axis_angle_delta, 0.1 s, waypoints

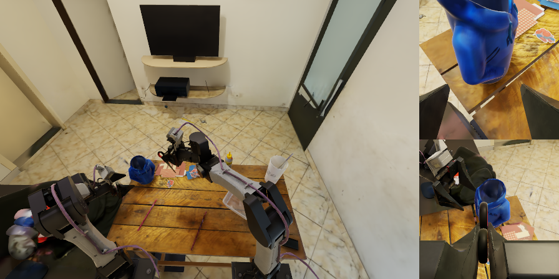R 363 145 274, 27 96 -11, 96 -27 -2, 8. L 355 371 78, 73 -65 -20, -67 -75 0, 86. Camera -88 -64 832, 70 2 -71, 3 -100 0

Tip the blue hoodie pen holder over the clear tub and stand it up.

right position: -0.9 -4.0 0.0; rotation: -0.46 0.12 -0.88 6.4; gripper: 0.0
left position: 0.0 -0.1 0.0; rotation: -0.61 0.77 -0.19 0.1; gripper: 8.7
